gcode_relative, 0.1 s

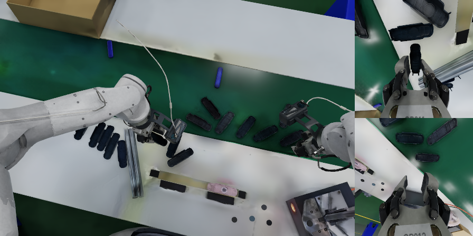R 480 -301 101, 18 18 -97, 71 -71 1, 37. L 439 127 16, -6 -26 -96, -97 23 0, 28. Camera 135 -21 975, 37 9 -92, 23 -97 0

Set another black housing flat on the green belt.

T1 G91 G1 X0.0 Y0.0 Z0.0 A0.0 B0.0 C0.0 S36.7
T2 G91 G1 X0.1 Y-0.2 Z1.3 A0.0 B0.0 C0.0 S12.1
